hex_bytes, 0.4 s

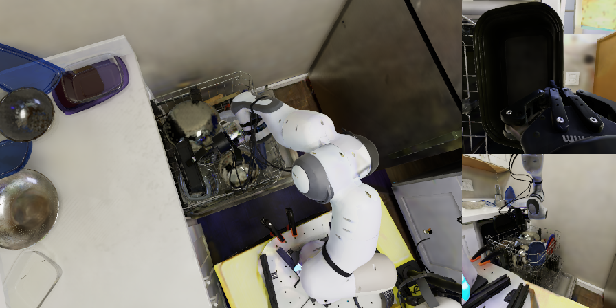R -152 1172 189, -84 5 -54, -3 -100 -3, 3. Camera 1160, 0 98 19, 100 0 0

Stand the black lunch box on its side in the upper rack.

7EA5DE8EF7548057E2FFF
